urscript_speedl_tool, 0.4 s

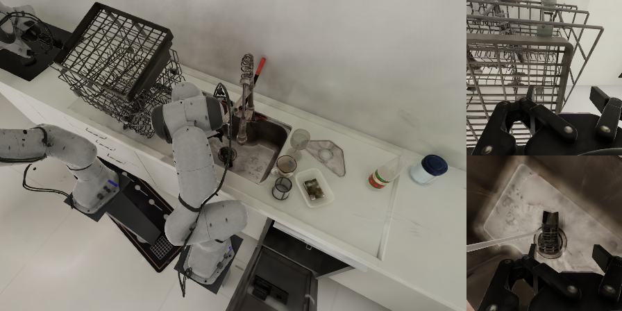R -105 1194 770, 36 92 -16, -92 33 -20, 89. L -765 732 982, 22 87 44, -88 -2 47, 89. Camera 1370, 0 86 51, 100 0 0

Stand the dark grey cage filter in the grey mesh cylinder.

speedl(in_tool([-0.050, -0.007, 0.125, -0.09, -0.02, 0.00]), a=5) # right
rq_move(0) # right
speedl(in_tool([0.000, 0.000, 0.000, 0.00, 0.00, 0.00]), a=5) # left
rq_move(0) # left
